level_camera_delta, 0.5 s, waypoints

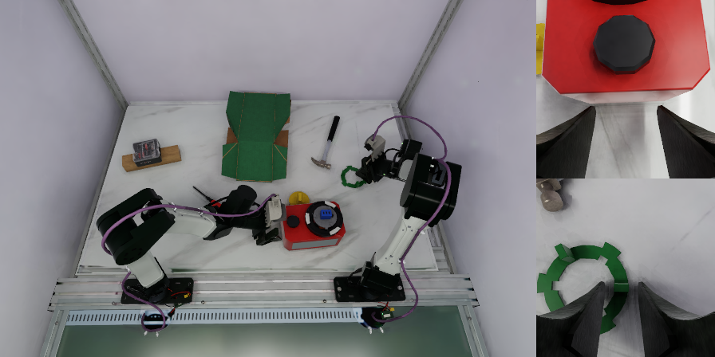R 341 941 603, -56 56 61, 74 1 67, 36. L 34 911 365, 86 50 8, 9 1 -100, 64. Camera 960, 0 86 51, 100 0 0

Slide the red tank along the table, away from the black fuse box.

R503461498496503498501 L553507509498496502501
